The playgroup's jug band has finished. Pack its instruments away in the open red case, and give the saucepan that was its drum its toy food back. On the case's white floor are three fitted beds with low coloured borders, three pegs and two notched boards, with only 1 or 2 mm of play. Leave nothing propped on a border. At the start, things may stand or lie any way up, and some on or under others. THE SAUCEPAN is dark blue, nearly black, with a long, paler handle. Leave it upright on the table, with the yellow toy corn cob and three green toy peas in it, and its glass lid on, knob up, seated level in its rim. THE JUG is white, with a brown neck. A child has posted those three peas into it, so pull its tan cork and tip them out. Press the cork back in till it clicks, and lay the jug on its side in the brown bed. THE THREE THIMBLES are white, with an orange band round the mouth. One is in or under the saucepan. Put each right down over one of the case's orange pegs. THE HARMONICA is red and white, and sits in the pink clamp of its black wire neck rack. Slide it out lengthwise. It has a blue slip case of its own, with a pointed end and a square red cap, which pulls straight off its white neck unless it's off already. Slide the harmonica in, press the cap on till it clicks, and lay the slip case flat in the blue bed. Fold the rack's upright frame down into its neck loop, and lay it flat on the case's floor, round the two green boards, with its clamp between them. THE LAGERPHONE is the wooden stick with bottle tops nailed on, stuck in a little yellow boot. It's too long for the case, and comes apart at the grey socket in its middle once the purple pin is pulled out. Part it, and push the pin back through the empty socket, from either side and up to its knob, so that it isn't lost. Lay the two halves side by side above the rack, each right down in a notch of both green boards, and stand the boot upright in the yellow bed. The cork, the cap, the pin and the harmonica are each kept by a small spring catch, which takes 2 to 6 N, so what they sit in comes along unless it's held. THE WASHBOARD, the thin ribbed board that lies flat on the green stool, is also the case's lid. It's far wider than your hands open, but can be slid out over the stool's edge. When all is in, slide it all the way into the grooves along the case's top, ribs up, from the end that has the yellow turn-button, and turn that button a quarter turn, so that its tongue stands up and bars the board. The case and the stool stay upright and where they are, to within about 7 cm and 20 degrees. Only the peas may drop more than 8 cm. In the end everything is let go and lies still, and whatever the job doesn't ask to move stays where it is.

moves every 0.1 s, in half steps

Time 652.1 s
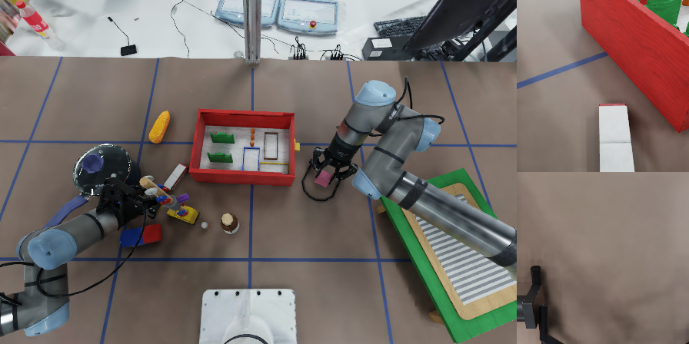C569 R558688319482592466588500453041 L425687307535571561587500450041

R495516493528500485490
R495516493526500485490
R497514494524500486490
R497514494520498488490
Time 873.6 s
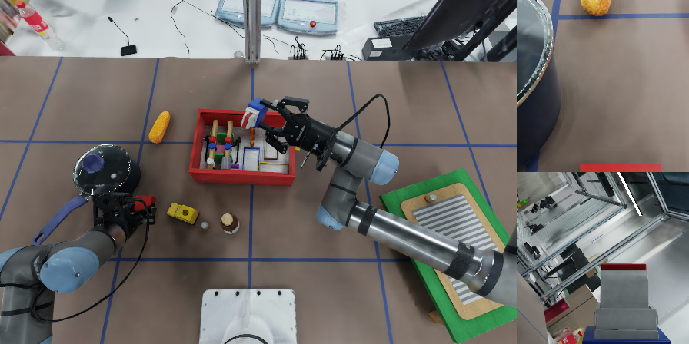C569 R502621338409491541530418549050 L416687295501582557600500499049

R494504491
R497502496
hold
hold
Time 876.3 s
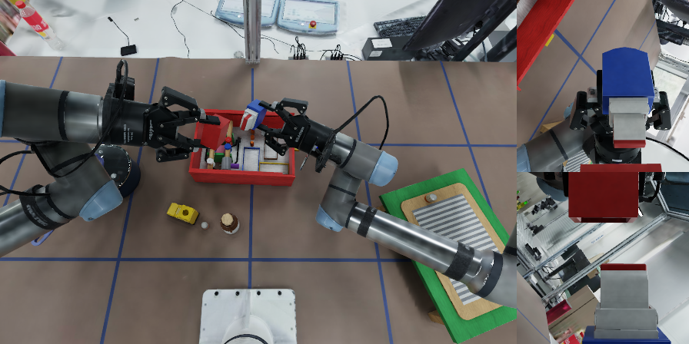C569 R501621337409492541530419550050 L482603311590541511530419551049

L501472496497506496490
L500486498
L500494500
hold
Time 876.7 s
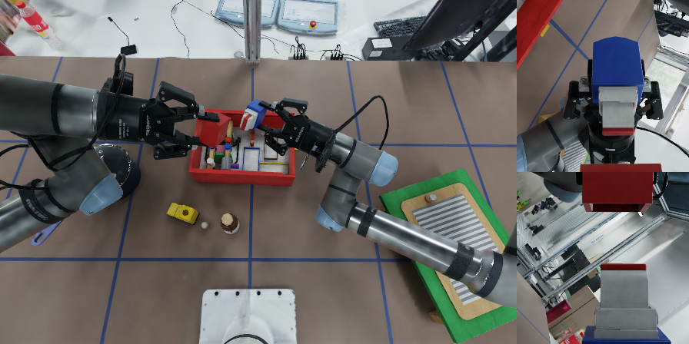C569 R501621337409492541530419550050 L483600311591540509530419551049

hold
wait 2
L523510502
L566530506
L589540509
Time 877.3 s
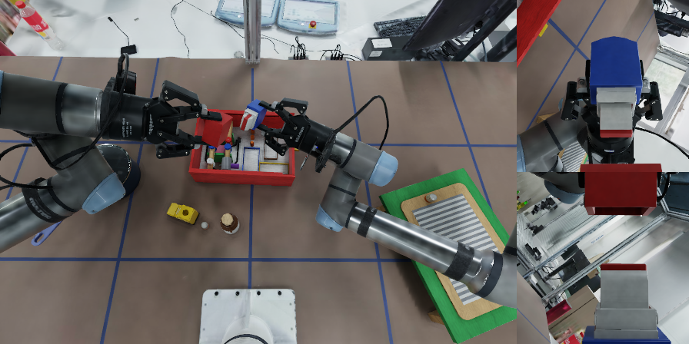C569 R501621337409492541530419550050 L484600312591540509530419551049

L580538506
L560528504
L535516500
L520510498
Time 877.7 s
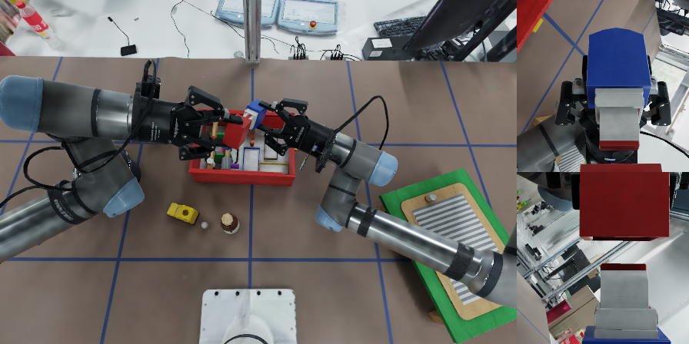C569 R501621337409492541530419550050 L493605313591540509530419551049

L508504499
L502502498
L496500499
L494498499
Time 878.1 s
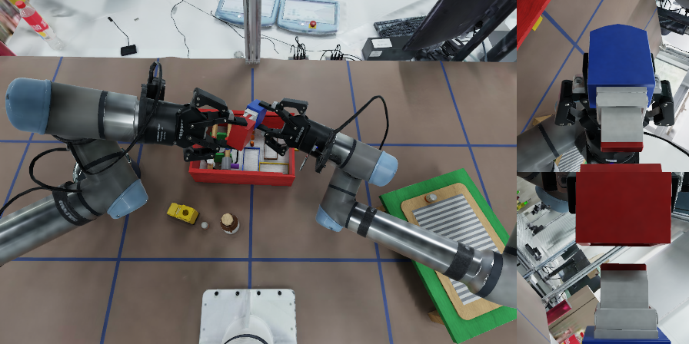C569 R501621337409492541530419550050 L495605312591540509530419551049

L494498499
L494498499
L494496499
L496496501
L496496503
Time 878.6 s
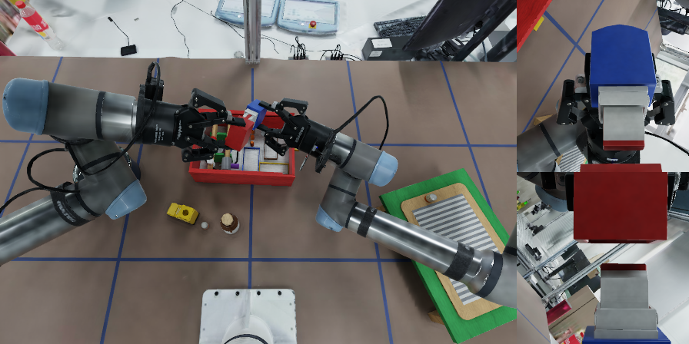C569 R501621337409492541530419550050 L494605312591540509530419551049

hold
hold
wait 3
L502502502497508494490
L502500502494518489490
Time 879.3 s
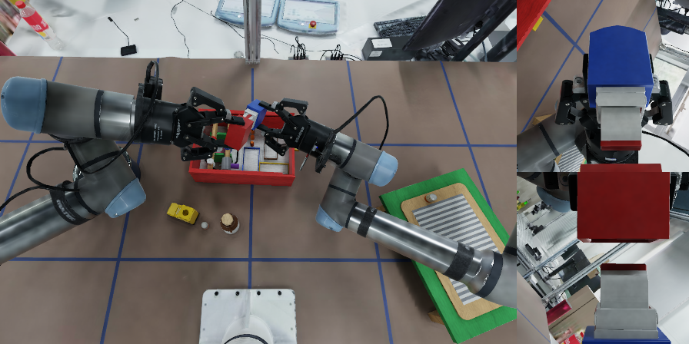C569 R501621337409492541530419550050 L494605312591540508530419551049

L502500502494516489490
L500500502494514491490
L500500500497508494490
hold
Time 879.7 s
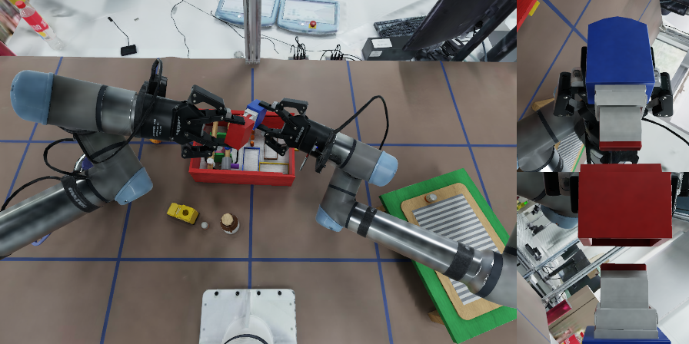C569 R501621337409492541530419550050 L494605312593536502530419551049

hold
hold
hold
hold
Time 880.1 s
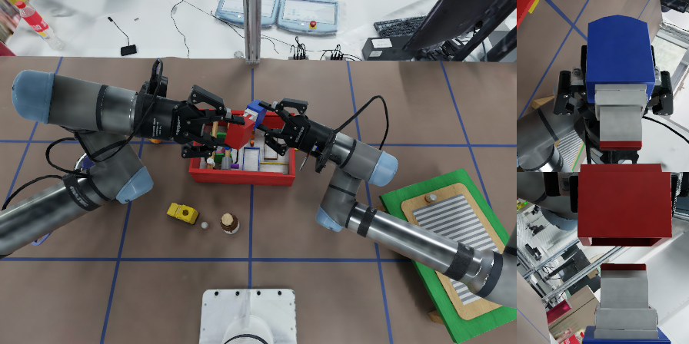C569 R501621337409492541530419550050 L494605312593536501530419551049

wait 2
L500506512501496504490
L498510523503492506490
L499512529503490508490
L501514530503490506490
L503518530503494504490
